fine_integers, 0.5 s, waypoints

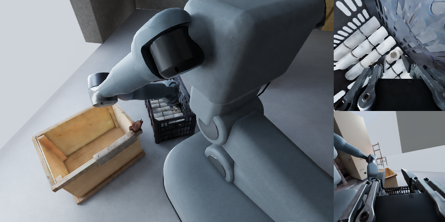R 393 -126 483, 15 99 6, 98 -14 -15, 48. L 340 -49 69, 23 -34 -91, -82 -57 0, 44. Camera -273 395 906, 56 -34 -75, -52 -85 -1
39303,-12555,48322,-13229,-9733,-12352,4758,34012,-4853,6891,25629,-13468,5444,4407

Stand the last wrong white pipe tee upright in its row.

39304,-12533,48341,-13226,-9726,-12347,4820,34053,-5163,5344,25635,-13510,5362,4404
